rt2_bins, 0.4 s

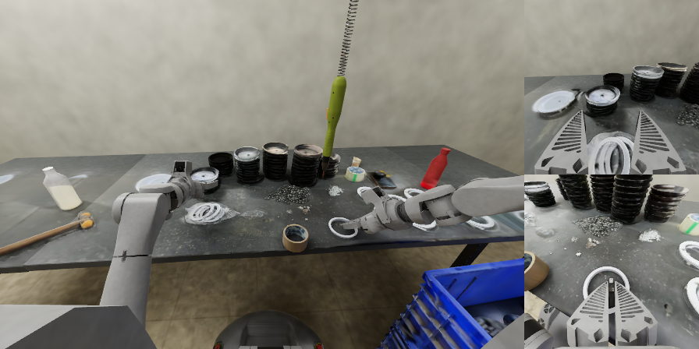R 319 -303 20, 57 30 -77, 46 -89 0, 11. L 436 278 144, 91 0 -42, 0 -100 -1, 118. Base. Camera -233 24 567, 87 0 -50, 0 -100 -1

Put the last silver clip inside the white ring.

0 128 128 128 128 128 128 199 128 128 128 128 128 128 3 128 128 128
